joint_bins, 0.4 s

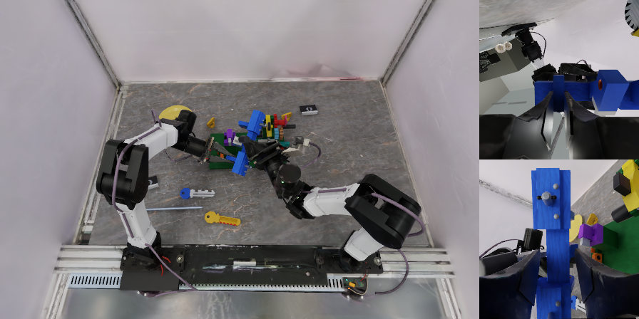R joints 51 90 29 64 30 61, 314 -6 197, 93 36 4, 20 -42 -89, 49. L joints -14 107 68 -43 66 -75, 283 60 156, -17 -90 -40, 87 -33 36, 12. Camera -160 0 962, 48 4 -88, 2 -100 -3

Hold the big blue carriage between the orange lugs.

128 128 128 129 128 127 0 128 128 128 128 128 128 0
